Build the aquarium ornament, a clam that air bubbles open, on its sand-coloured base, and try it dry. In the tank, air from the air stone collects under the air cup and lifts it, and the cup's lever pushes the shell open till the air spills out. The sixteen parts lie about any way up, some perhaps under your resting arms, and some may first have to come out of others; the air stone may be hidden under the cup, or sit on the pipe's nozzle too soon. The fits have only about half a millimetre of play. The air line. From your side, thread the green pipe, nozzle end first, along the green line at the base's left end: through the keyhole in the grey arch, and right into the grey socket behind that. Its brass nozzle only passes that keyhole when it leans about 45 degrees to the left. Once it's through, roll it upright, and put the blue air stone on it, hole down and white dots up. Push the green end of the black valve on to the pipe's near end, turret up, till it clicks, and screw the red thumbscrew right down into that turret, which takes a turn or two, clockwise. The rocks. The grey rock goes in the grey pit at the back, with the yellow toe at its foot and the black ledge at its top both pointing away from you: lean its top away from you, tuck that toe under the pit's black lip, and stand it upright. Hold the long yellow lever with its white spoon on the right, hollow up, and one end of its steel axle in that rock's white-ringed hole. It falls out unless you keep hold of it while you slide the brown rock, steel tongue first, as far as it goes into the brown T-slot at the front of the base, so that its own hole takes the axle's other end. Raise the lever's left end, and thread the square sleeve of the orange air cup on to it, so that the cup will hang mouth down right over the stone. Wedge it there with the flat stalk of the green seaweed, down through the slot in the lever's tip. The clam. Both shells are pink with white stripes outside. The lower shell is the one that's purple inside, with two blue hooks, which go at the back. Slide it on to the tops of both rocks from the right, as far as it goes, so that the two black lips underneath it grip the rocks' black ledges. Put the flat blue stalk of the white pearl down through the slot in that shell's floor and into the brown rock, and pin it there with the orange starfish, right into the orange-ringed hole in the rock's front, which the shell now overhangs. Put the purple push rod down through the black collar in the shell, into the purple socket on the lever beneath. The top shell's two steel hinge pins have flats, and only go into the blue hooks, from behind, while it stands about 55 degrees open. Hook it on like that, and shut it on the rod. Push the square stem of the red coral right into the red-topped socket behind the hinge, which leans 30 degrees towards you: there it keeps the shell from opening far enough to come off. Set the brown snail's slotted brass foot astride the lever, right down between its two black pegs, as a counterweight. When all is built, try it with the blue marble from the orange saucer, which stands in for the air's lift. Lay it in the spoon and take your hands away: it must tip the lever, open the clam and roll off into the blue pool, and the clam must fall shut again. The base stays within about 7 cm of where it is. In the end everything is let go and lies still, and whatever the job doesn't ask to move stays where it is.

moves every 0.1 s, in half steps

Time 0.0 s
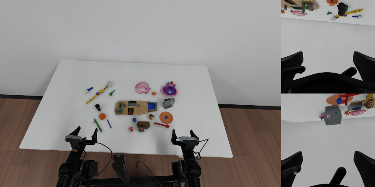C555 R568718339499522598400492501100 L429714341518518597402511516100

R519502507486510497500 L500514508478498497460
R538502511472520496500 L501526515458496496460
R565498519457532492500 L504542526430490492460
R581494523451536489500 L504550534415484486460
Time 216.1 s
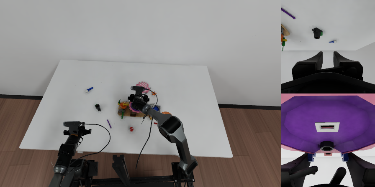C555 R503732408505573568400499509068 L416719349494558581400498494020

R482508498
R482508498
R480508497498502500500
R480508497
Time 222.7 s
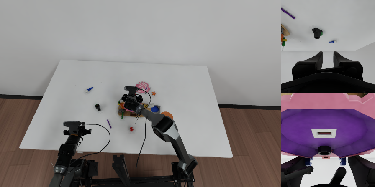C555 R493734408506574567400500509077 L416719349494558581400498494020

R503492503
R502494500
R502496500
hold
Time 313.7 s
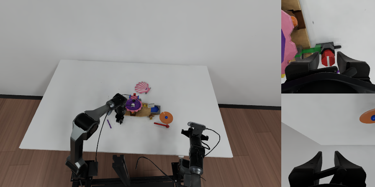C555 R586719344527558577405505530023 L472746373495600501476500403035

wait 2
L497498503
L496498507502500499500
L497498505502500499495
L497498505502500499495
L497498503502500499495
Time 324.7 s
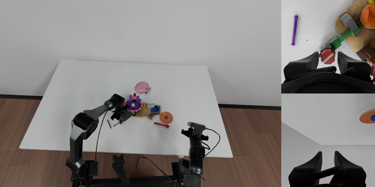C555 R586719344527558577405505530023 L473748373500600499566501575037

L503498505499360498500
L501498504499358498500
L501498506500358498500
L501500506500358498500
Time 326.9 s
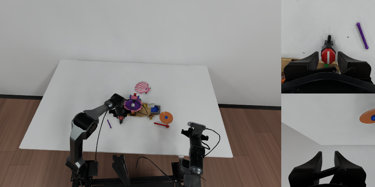C555 R586719344527558577405505530023 L472748374500600500400500501036

L501498494500502500495
L501498496500502500495
L501498496500502500495
L501498496500502500495
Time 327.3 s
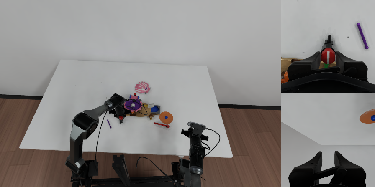C555 R586719344527558577405505530023 L472748374500600500400500501029

L499498496500502500495
L501498496500502500495
L501500496500502502495
L499500496500500502495
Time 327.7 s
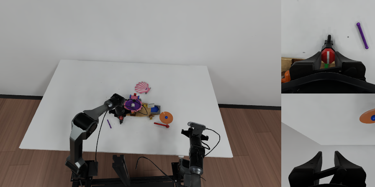C555 R586719344527558577405505530023 L472748374500600501400500501026

L501500496500500500495
L500500498500500500508
hold
hold
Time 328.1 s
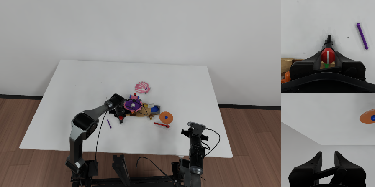C555 R586719344527558577405505530023 L472748374500600500400500501026

hold
L502502500500516500500
L501502502500532500500
L504502501500564500500
L504504501502586500500
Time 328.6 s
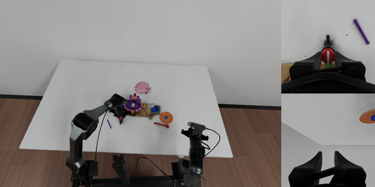C555 R586719344527558577405505530023 L472748374500600500402500522026

L502504500502602500500
L502504500502606500500
L502504500502608500500
L500500500500500500500
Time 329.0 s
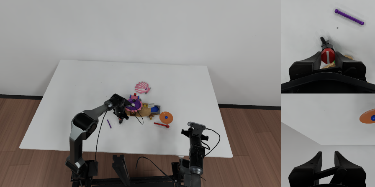C555 R586719344527558577405505530023 L472748374500600500425500566027

L500500500500500500500
L500500500500492500508
hold
hold
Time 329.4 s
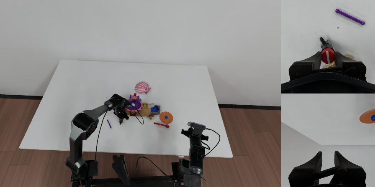C555 R586719344527558577405505530023 L472748373500600500423500564027

hold
L498500501500502500514
L498500501500500500510
hold
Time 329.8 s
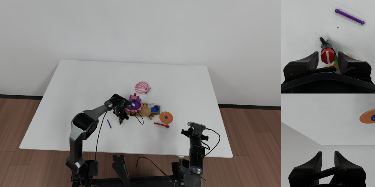C555 R586719344527558577405505530023 L472748373500600500423500564037

hold
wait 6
L498470500500496498500
L494440499500490498500
L472446496503456497500
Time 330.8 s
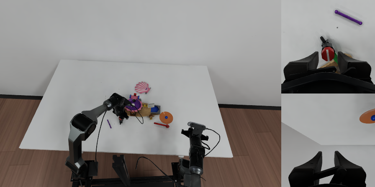C555 R586719344527558577405505530023 L471743373500600501422500562037

L452464493504422493500
L435498487502396492495
L428520483499386494495
L432532484497386493495
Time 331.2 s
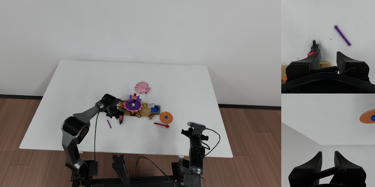C555 R586719344527558577405505530023 L460742370501600502401500514032

L436536485497388495495
L445544487497404497495
L456552488494418499495
L475558494496448499495
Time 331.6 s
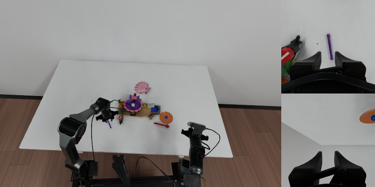C555 R586719344527558577405505530023 L452747367500600501405500467026

L488564499498470500495
L498548501499486498500
L500528502500492498500
L501514502
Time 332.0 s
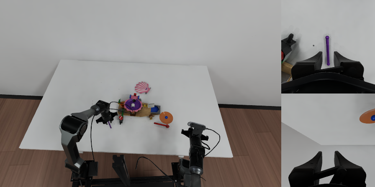C555 R586719344527558577405505530023 L450754367500600501410500457022

L502510500
L500508500
L500508498
L500508500
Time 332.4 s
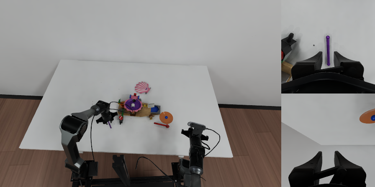C555 R586719344527558577405505530023 L450755367500600501410501456022

L500506500
hold
hold
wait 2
L502508499
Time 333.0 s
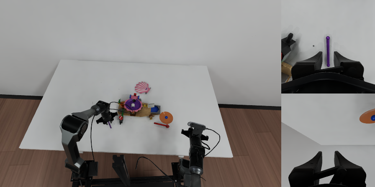C555 R586719344527558577405505530023 L450756367500600500411500455022

L502516499
L502514499
L503514497
L502514499
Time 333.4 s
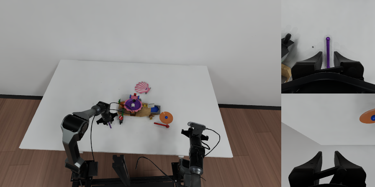C555 R586719344527558577405505530023 L450758367500600500411501455022

L502516499
L502518499
L503518497
L503516497
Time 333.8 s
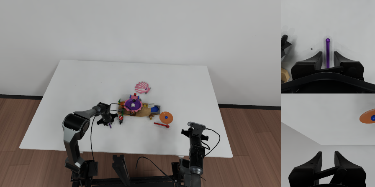C555 R586719344527558577405505530023 L450761367500600500411501455022

L502510499
L502504499
L502502499
L502502499
L502502499
L502502499
L502502499
L502502499
L502502499498502501495
L501500496498502501495
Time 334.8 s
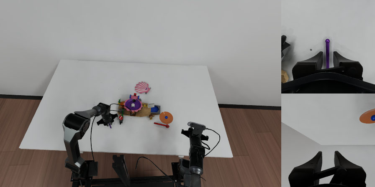C555 R586719344527558577405505530023 L450761367500600500411500454020

L501500496498502501495
L500500498498502501495
L500500500500502502495
L502500500500502502495
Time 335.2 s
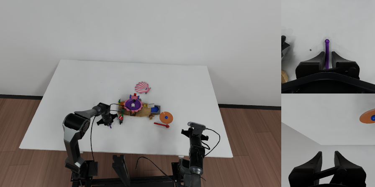C555 R586719344527558577405505530023 L450761367500600500411500454012

L502500500500502500495
L502500500500502502495
L502500500500502502495
L502500500500502500495
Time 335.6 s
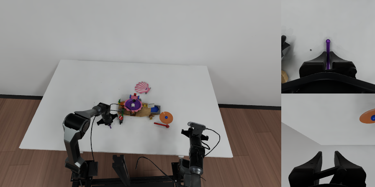C555 R586719344527558577405505530023 L450761367500600500411500454006

L502500500500502500495
hold
L500500500500502500507
R478492507510490500500 L503472503504506501500
R455482516520480501500 L505442503508512502500
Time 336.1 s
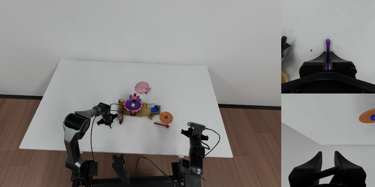C555 R585718344526556579404505528023 L450760366500600500411500455005

R426470526531466501500 L516424510526536504500
R411460530536458504500 L528414521544558504500
R396454533537454511500 L537416525556576507500
R389450535534454514500 L541418526562582508500
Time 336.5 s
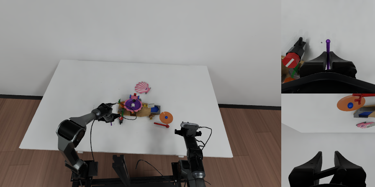C555 R570713349504541591400500504023 L455748369500598521401503486005

R377446535533450518500 L545414527564584509500
R367442532530448521500 L547410527564584507500
R357436532527448527500 L551406526566582509500
R355430532524450530500 L554404525566580509500
